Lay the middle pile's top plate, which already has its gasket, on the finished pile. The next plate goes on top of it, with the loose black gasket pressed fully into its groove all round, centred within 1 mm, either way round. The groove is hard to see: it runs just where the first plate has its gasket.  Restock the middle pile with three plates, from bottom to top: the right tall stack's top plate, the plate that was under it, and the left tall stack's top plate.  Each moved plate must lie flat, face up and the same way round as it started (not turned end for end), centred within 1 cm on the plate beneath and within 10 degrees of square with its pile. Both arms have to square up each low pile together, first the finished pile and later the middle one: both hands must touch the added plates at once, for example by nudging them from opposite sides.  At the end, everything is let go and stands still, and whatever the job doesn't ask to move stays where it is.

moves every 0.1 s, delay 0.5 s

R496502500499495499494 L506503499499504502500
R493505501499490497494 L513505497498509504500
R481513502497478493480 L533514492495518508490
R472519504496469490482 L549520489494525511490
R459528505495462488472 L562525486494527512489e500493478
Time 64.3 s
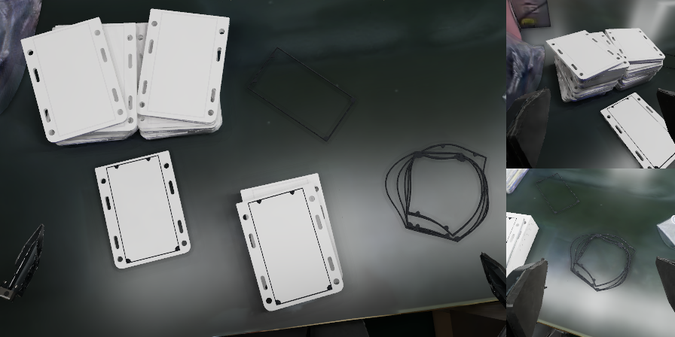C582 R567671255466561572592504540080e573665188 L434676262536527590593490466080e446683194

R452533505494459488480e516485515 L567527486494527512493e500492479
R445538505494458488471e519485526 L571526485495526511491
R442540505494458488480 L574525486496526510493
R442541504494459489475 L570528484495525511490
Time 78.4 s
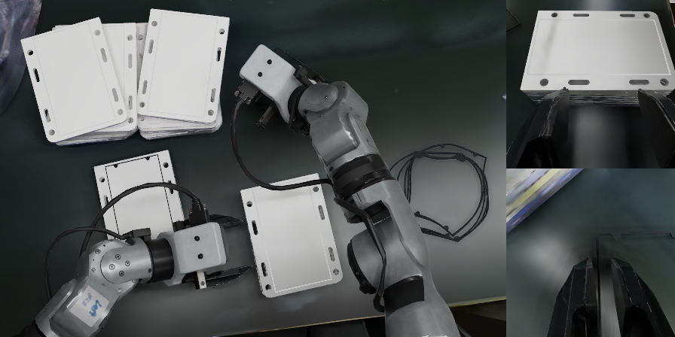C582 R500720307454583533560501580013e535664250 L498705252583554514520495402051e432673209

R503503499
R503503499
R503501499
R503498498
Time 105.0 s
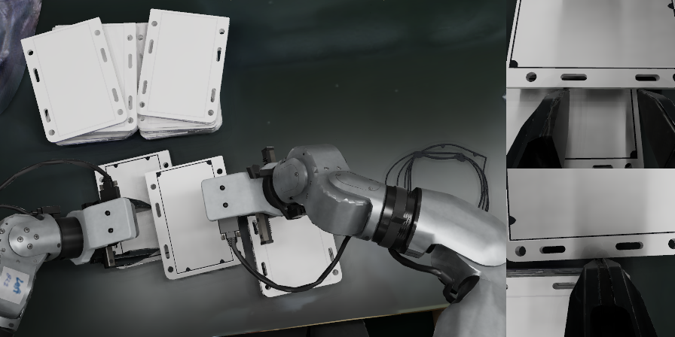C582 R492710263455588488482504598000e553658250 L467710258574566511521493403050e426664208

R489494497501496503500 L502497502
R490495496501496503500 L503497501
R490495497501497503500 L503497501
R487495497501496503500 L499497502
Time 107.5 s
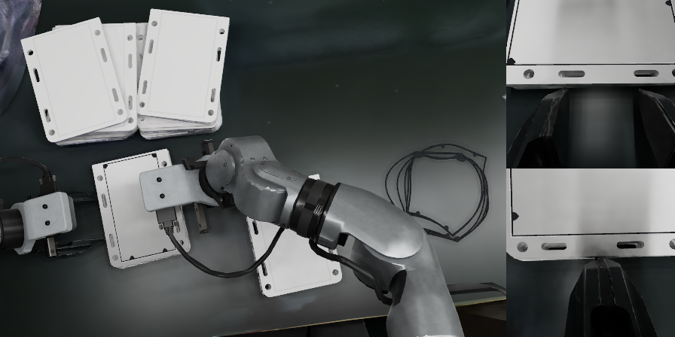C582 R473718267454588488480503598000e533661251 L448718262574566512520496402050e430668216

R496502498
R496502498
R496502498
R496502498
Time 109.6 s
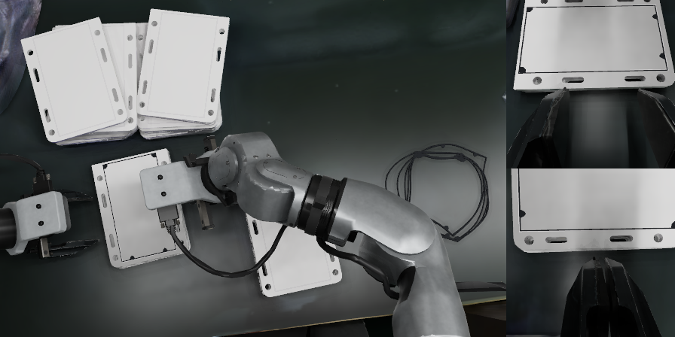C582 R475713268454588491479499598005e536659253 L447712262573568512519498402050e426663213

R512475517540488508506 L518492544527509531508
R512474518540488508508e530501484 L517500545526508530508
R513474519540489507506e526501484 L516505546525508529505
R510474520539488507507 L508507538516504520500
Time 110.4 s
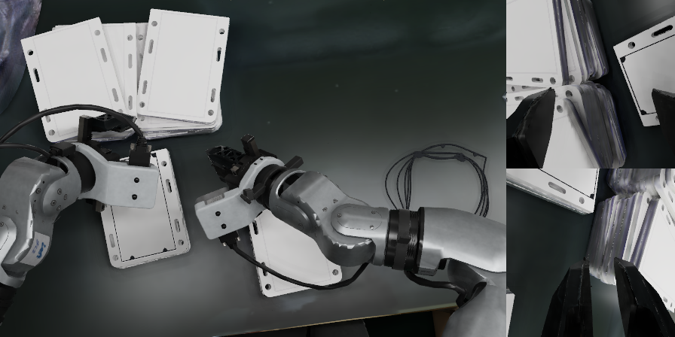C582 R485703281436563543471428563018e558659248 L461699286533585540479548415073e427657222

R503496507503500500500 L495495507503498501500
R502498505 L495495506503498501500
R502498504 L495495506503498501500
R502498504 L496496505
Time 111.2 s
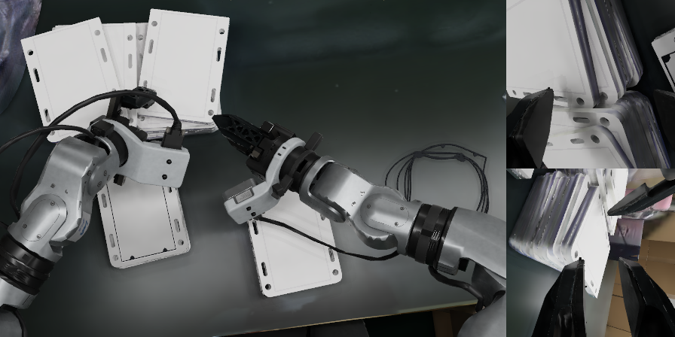C582 R487694291424536554474407524024e563658246 L464703294523585547470552420075e431660229

hold
hold
hold
R500506502502500501500 L501503500
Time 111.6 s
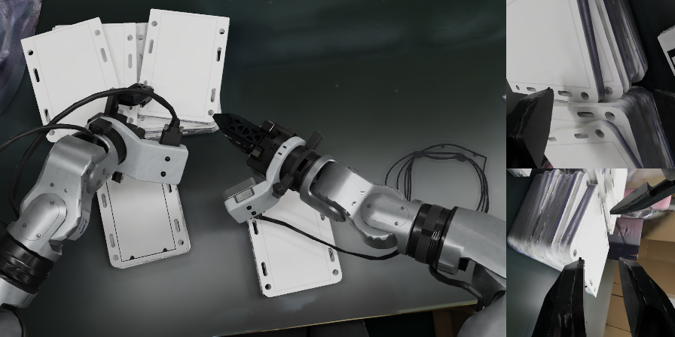C582 R487694291424535555474406524024e563658246 L463702295522585548470553421075e431660230

R500511504503499503500 L500507500
R501520502503499504500 L500511500
R500527498502499504500 L500514499
R501520497 L501517494496500501500
R501512497 L500519490494500502500
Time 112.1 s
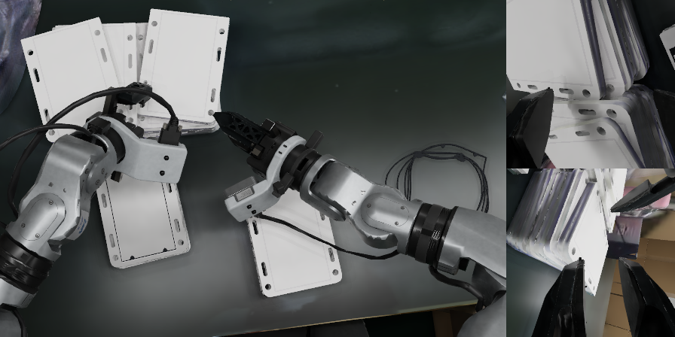C582 R487693292424534556474406523024e562658245 L463702295522584549470554421075e431660230

R500506497 L500515491495500502500
R499506497 L499509494497500501500
R499506496 L499508495497500501500
R498505495 L500508495497500501500
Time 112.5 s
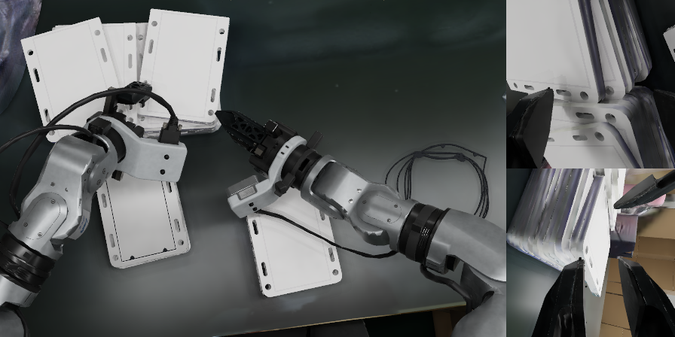C582 R487698293423528557479404519024e560661245 L463704296522584550471554421075e432661230

R499503496 L499508495497500501500
R499502498 L500508495497500501500
R499501499 L500508495497500500500
L500508495497500500500
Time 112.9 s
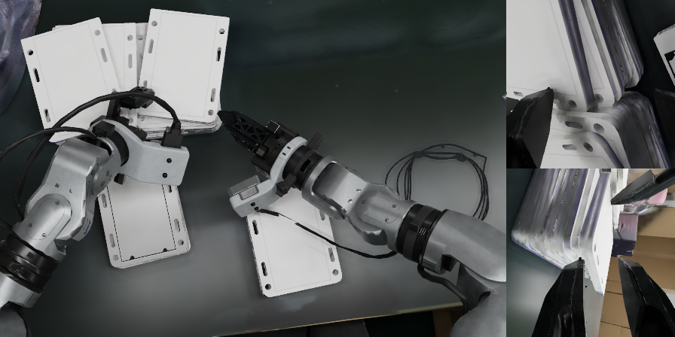C582 R487700294423527558479404518024e560662245 L463706295521585548470553420075e432661230

L500507495497500500500
L499508495497500500500
L500508494497500500500
R499501501 L500508495497500500500
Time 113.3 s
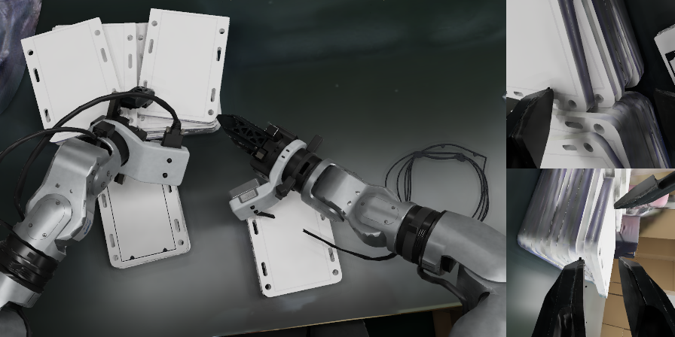C582 R487701293423528557479404519024e560663245 L463706295521585549470553421075e432661230

R497501502 L499509494496500501500
R497500502 L503510490496501500500
R499499502 L507511486495501500500
R500499502 L510511481495502500500
R499499501 L513511478494503500500
R499498501 L514511476494503500500
R499497501 L513511477494503500500
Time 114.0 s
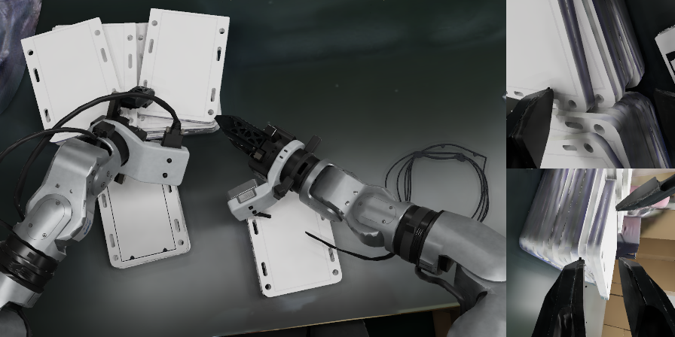C582 R487701293423528557479404519024e559663245 L463706295521585549470553421075e432662229

R499498501 L512511478495502500500
L510511480495502500500
L507511483495502501500
L505511486494503501500
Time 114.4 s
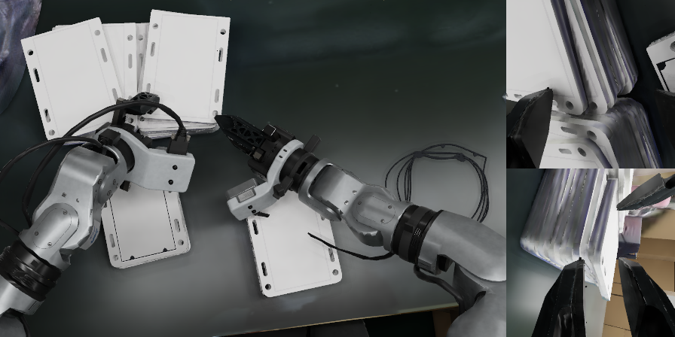C582 R486701293423528557479404519024e559663245 L465706293521584549471553421076e432662228

L504511488494502500500
L504511488494502500500
L503511489495502501500
L503510489495502501500
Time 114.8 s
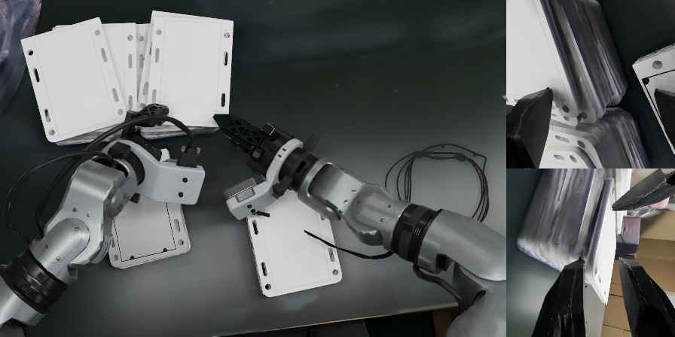C582 R486701293422528557479404519024e559663245 L468706289522584549471554421076e432663227

L503510489495502500500
L503510490495502500500
L503510490495502500500
L503510490495502500500
R500500500500500500476 L501500496498501500500
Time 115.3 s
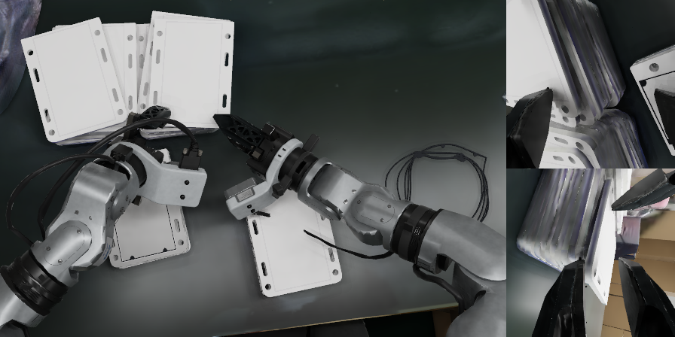C582 R486701293422528557479404519024e559663245 L468706289521584549471554421076e432663227

R500500500500500500476 L499491502501500500500
R501496500501500501488 L493483504
R503497499501500501493 L486476506
R504489499502500503493 L482470500
R505482499504500505494 L481468491502500498500
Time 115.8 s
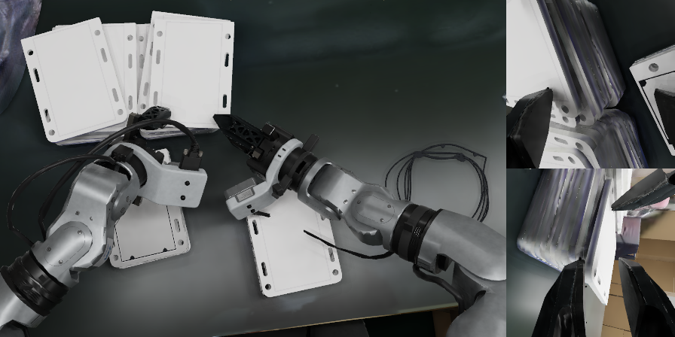C582 R486701293423529556478404519018e559663245 L468706289521584549470554421076e431663227

R505479499504500506494 L485474487502500497500
R505480500504501505495 L490479488502501497500
R504488500502501503496 L497485496503501497500
R503494500 L501489501503501498500
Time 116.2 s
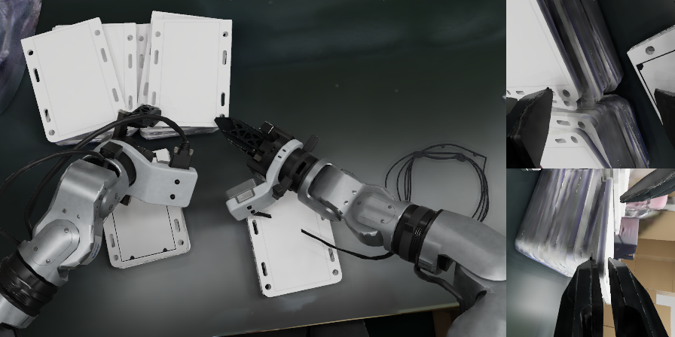C582 R486700293422527556480404518008e559663245 L465703288520586547469551420076e430661226

R502498501 L502493503
R503500502 L501495503
R503500502 L501495503
R503500502 L500496503
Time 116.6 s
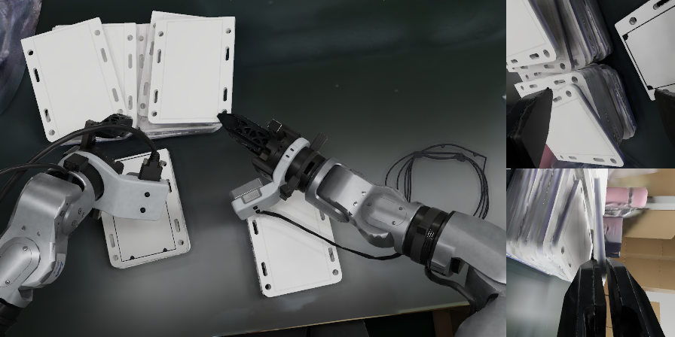C582 R487694293420520557486402514005e562661244 L458696283520586547470551419076e425654220

R503501502 L500496503
R502501501 L499497502
hold
hold
hold
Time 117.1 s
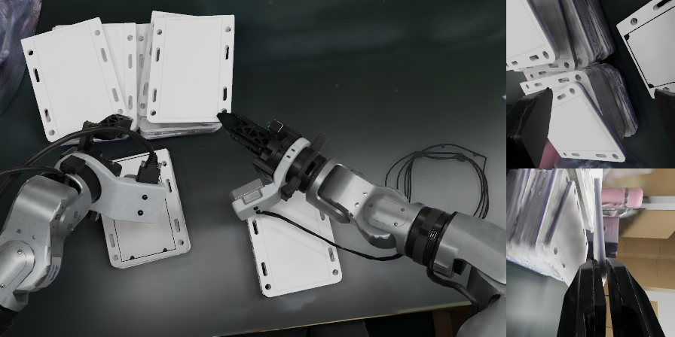C582 R487692293420518557487402513005e562661244 L458694283521585548470552420076e424653220

hold
R504499494500498500496
R508499488
R516497470500494501496
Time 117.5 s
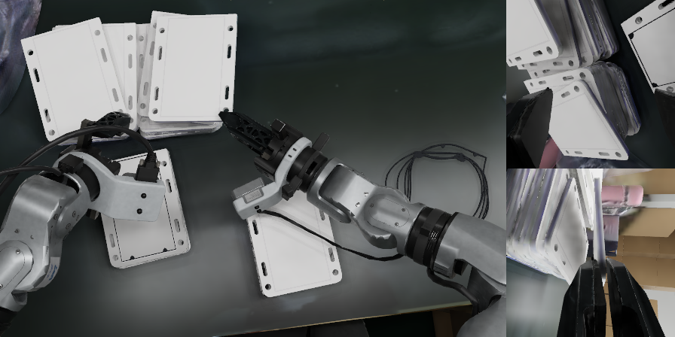C582 R487692293421518558487402513005e563661244 L458693284521584549470553421076e424653219

R520496455500492501496
R525497445501490501496
R523498439500489502496
R524500438500490502496
R526503438499490502496
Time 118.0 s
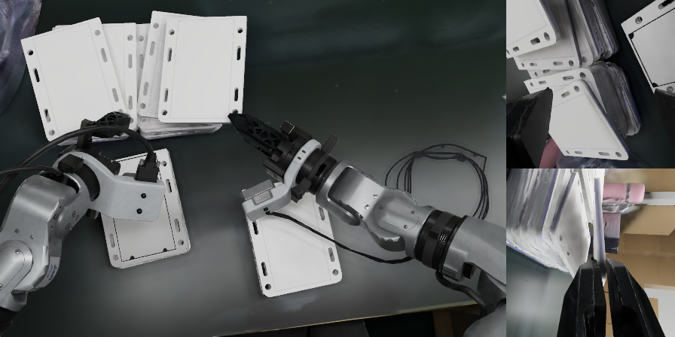C582 R490692292421519558487402514005e564660243 L458693284521584549470553421076e424653219

R527509438499490501496
R527513438499490501496e511487471
R525520442499491501496e507496475
R525524449500491501496
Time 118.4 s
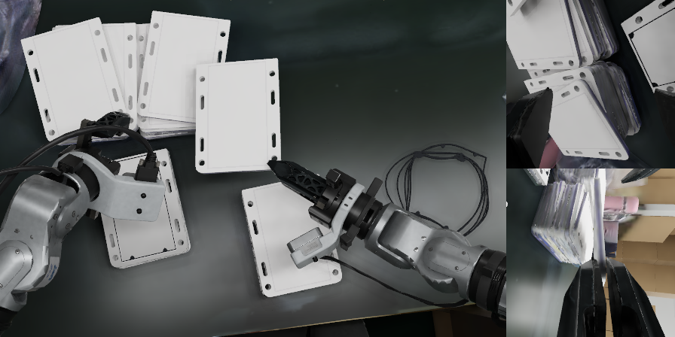C582 R504692275417518553486402512005e577653232 L458693284521584549470553421076e424653219

R519522465500492500496
R513523472498494499496
R506515481497496500496
R503510486496498500496
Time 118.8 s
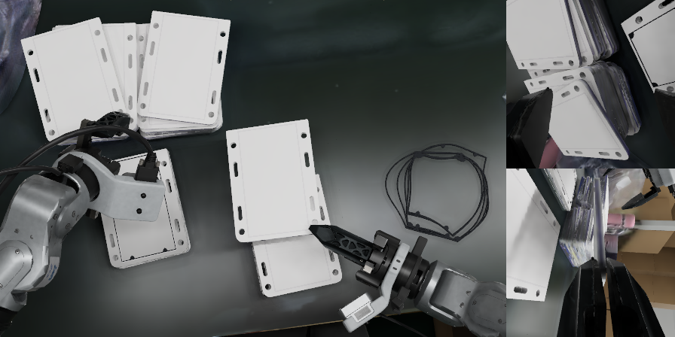C582 R515695256413518545486402511005e583647222 L458693284521584549470553421076e424653219

R501506490496499500496
R500505490496500500496
R500505491496500500496
R500505491496500499496
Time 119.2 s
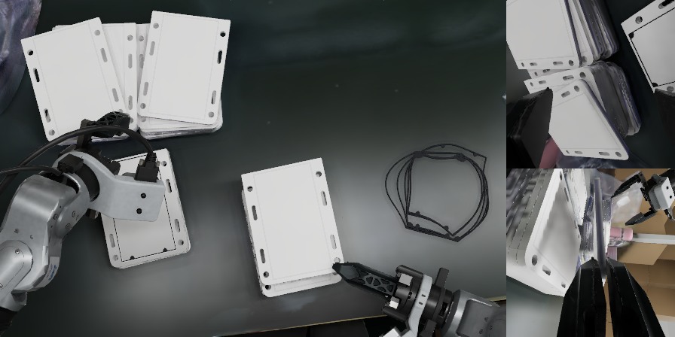C582 R522700246409515539486401506005e584649219 L458693284521584549470553421076e424653219

R499504493497499500496
R500502495
R500502497
hold
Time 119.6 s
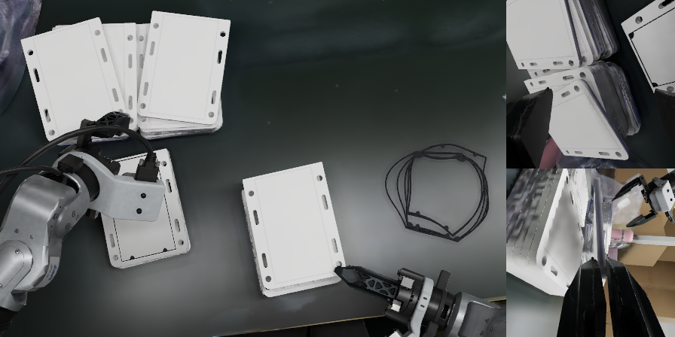C582 R522701245409515538486401507005e583649218 L458693284521584549470553421076e424653219

hold
hold
hold
R501503500 L502504504
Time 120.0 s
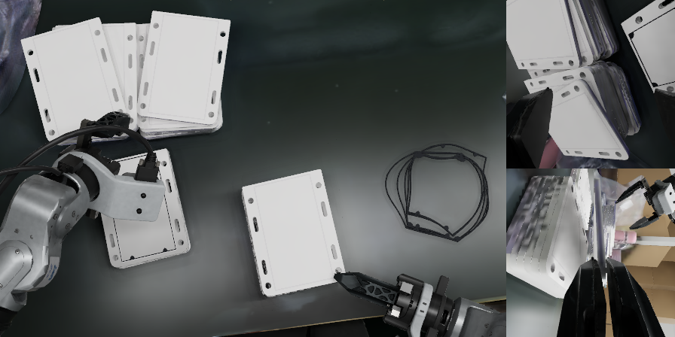C582 R522702243409516537486401509005e583649218 L458693284521584549470553421076e424653219

R501506500 L504508507
R500506500 L509518519
R500505500 L512527528
R499501500498500496517 L510524528
R498498501496500492517 L503518521499500503500
R497502501493500486512 L500509511
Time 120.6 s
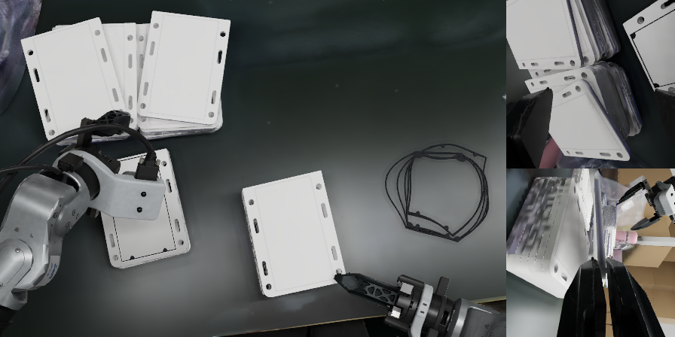C582 R522703243409517537486401509005e583650218 L458694284522584549471554421076e425654221

R496506503492501482500 L500505505
R498508503491501480500 L501502500
R500507502491501480500 L502501500
R505504500495501487500 L503500500
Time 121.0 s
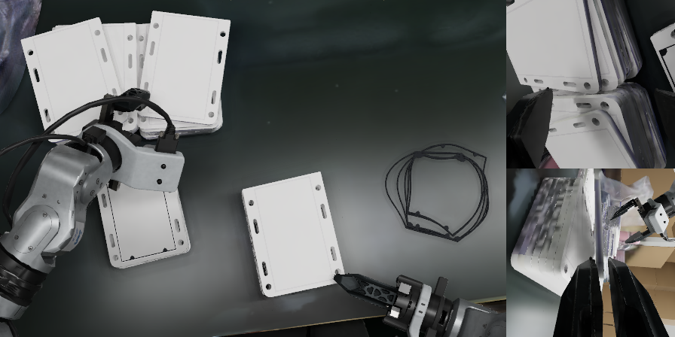C582 R522704243409520537483402511014e583650218 L463700293523584549472554421076e430660227

R509500497498501495500 L503500500
R513499496 L502500500
R515499495
R514497494
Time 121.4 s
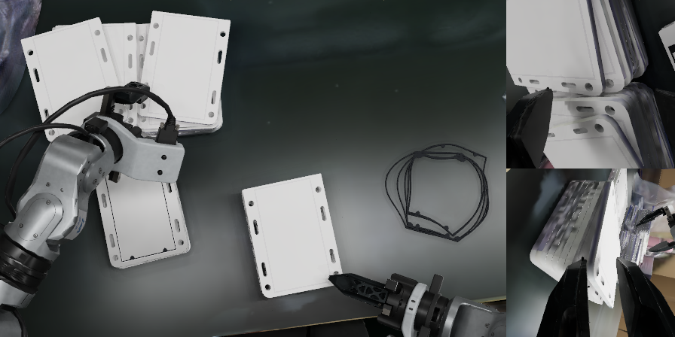C582 R523707242415540533464408518020e584645219 L462702295522585548471553420076e431660229

R513493495
R507494497
R502497498
R499499498
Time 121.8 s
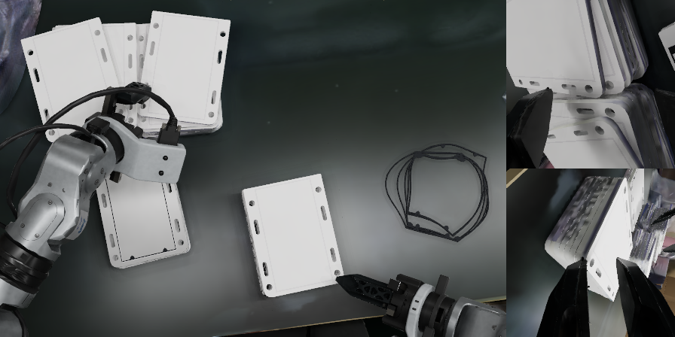C582 R526708241420550533455413521020e585640218 L462702295522585549470553421076e431660229

hold
hold
hold
hold
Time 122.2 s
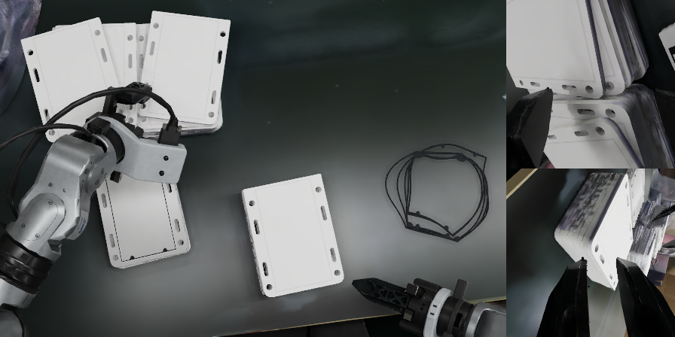C582 R530706241420551533454414521020e585637217 L463702295522585549470553421076e432660229

R496498506
R491497512500500502500
R478492529501499504500
R467489543502499506500
R461487553502499506500
R459486555502500506500
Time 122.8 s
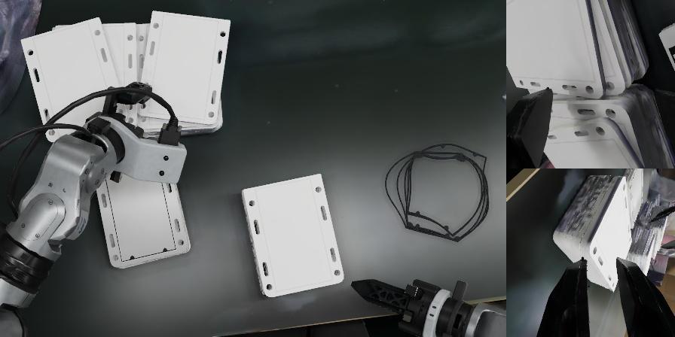C582 R530706240420550533454414522020e585637217 L463702295522585549470553421076e432660229

R460485558502501505500
R460484559502501505500
R457483560502500506500
R459483562502501505500e466523537
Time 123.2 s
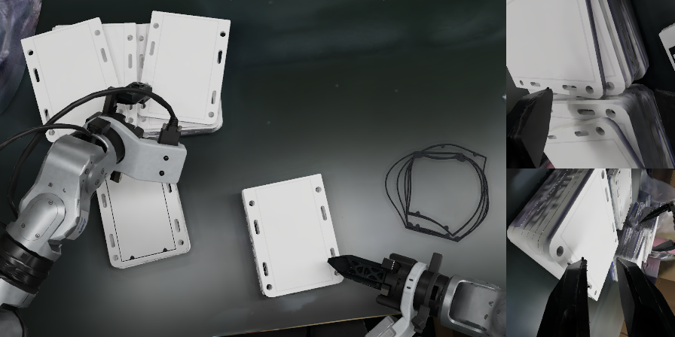C582 R520704250417546531458411518020e583642222 L463702295522585549470553421076e432660229

R460483560502502505500e462518536
R462481560503503505500
R472483548502503503500
R481486535501503502500
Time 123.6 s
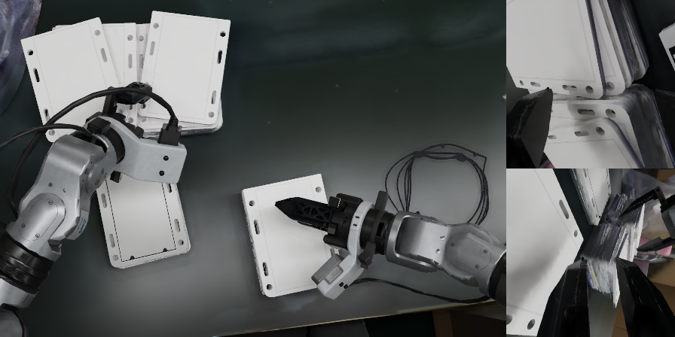C582 R506700265413541529462409516020e578650232 L463702295522585549470553421076e432660229

R492489521501503502500
R494489512501502502500
R496488508501501503500
R495487506501501503500
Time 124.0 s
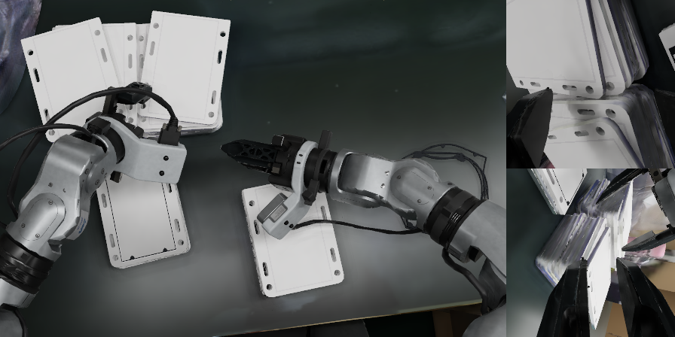C582 R488697284411536528466407514020e564657245 L463702295522585549470553421076e432660229

R495486507502501503500
R495486506502501503500
R496488506502501503500
R497491504
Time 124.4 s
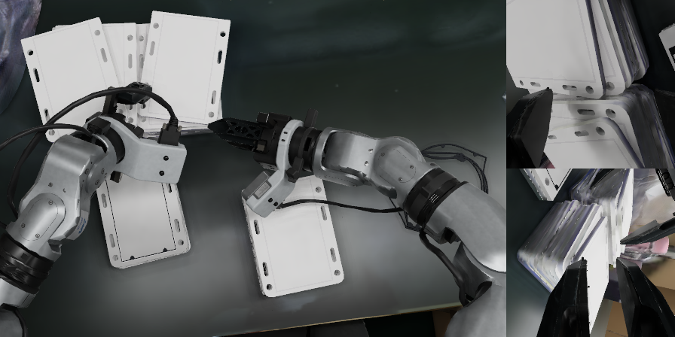C582 R485697289412537529465407515020e558658249 L463702295522585549470553421076e432660229

R499495502
R499498501
hold
hold
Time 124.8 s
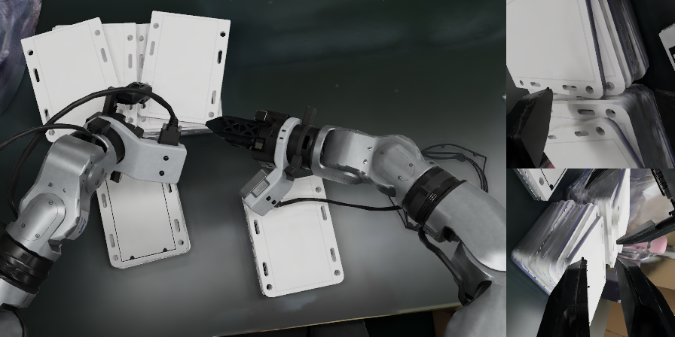C582 R484696289411536529467407514020e558657249 L463702295522585549470553421076e432660229

hold
hold
R500508500500500502500 L501506500
R500515500501501504500 L501512500
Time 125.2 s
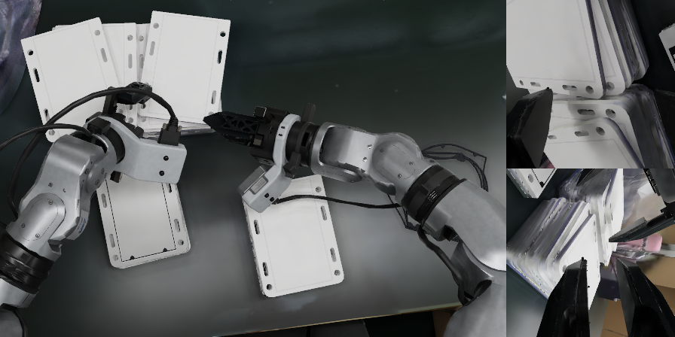C582 R484694290411535530468406514020e557657249 L463702295522585549470553421076e432660229

R502524499502501503500 L499514500
R504530498502500502500 L497516499
R504522498 L497516495497500501500
R503515497 L497518492495500502500
R504509497 L497513493496500502500
R502508497 L497508495497500501500
R501507496 L497508494497500501500
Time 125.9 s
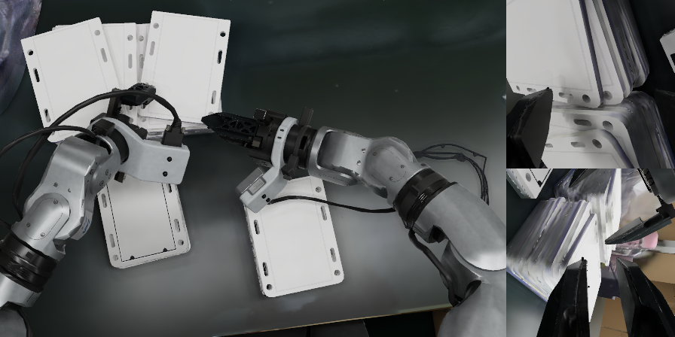C582 R482697291409528532475404513020e555660249 L463705296522584549470554421076e432662230

R501507496 L497508494497500501500
R501505496 L498508494497499501500
R501503498 L498508494497499501500
L498507495497499501500
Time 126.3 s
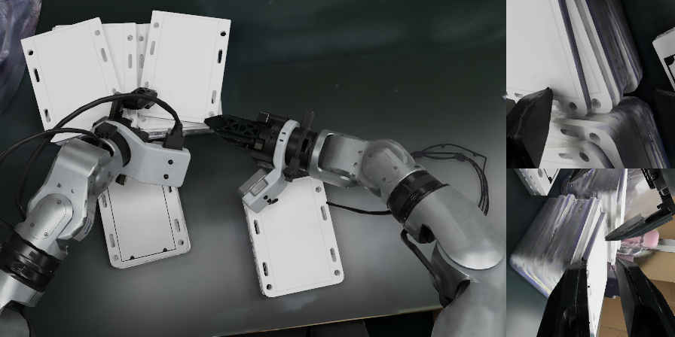C582 R483700291409526533476404511020e553662248 L463707295522585548469553421076e433662229

L498507495497500501500
L498506495497500501500
L498506495497500501500
R499501501 L498508495497500501500
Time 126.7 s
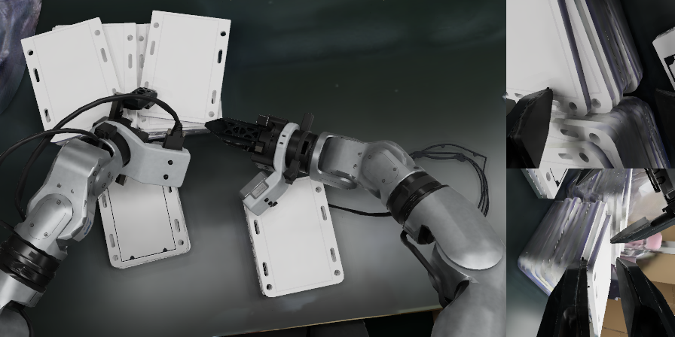C582 R483702290409528532475404512020e553662248 L463707295522585549469553421076e433662229

R497503502 L498509496497500501500
R497503502 L499510491496500501500
R497501501 L500510485495500500500
R499499501 L500511480495500500500
R498498501 L501512475494501501500
R499498501 L501511474494501501500
R499498502 L501511474494501501500
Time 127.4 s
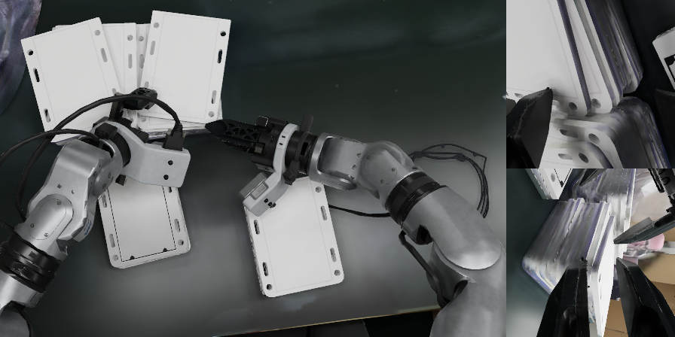C582 R483703290409528532474404512020e553662248 L463707295522584549469554421076e432662229

R499498502 L501511476494501501500
R500498502 L502510477494501501500
R500499502 L501511482494501501500
R500499502 L501511486494501500500
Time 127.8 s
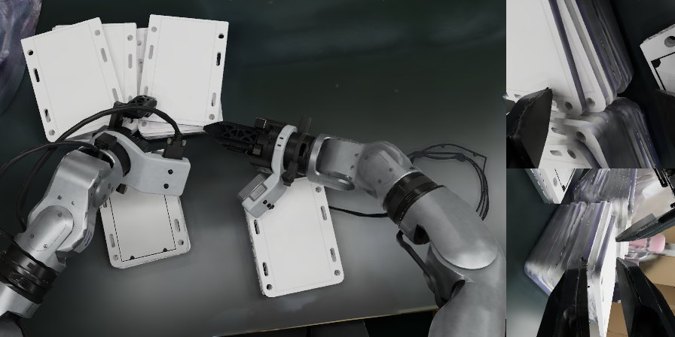C582 R483703289409528530474404513020e552663248 L463708292522584550470554422077e431662227

R500499502 L501510488494501500500
R501499502 L500511488494501500500
R501499502 L501510488494501500500
L501510489494501500500
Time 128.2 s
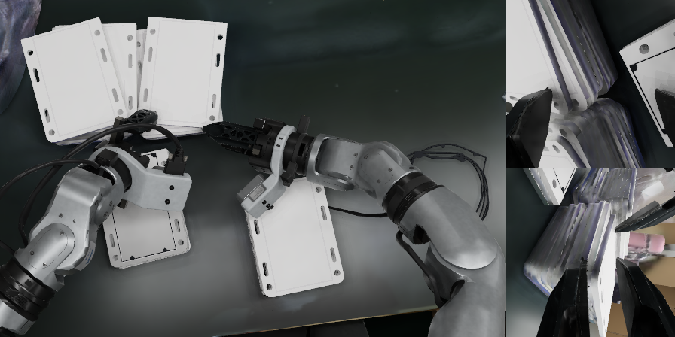C582 R482703289409528530474404512020e552663248 L464708288522584550469554422077e430662224

L500510489494501500500
L500511489494501500500
L501511489494501500500
L501510489494501500500
R500500500 L500500495497500500500
R501500499 L500491501500499499500
L499491518
R500500498 L499491536
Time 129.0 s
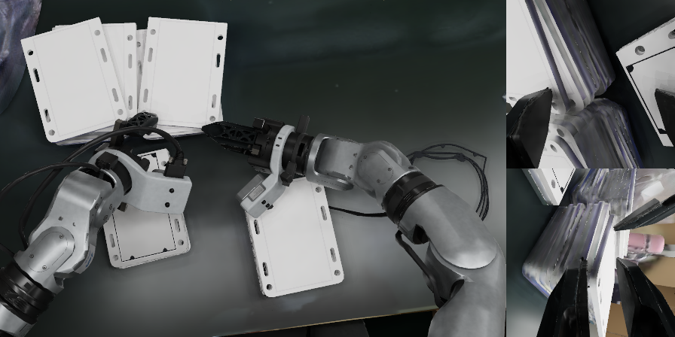C582 R482703289409528530474404512020e552663248 L464708287522584550469554422077e429662224

R499502496 L497497532
R498502494 L497505515
R498502495 L497512499498500501500
R498502495 L498516492495500502500
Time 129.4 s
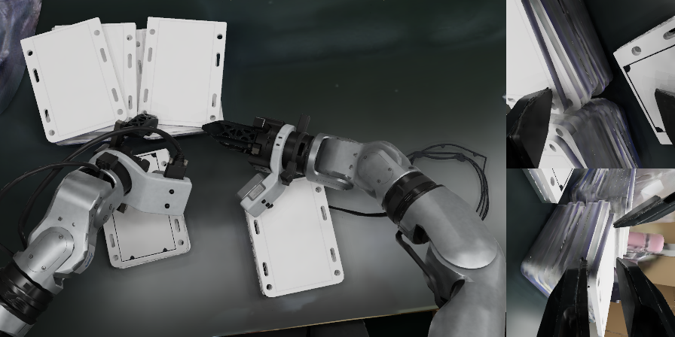C582 R482703290409528531474404511020e552662248 L464707287522585548469552421077e430662224

R499502496 L499515491495500502500
R499502497 L499512492495500501500
L501514486494501501500
L502516480493501501500
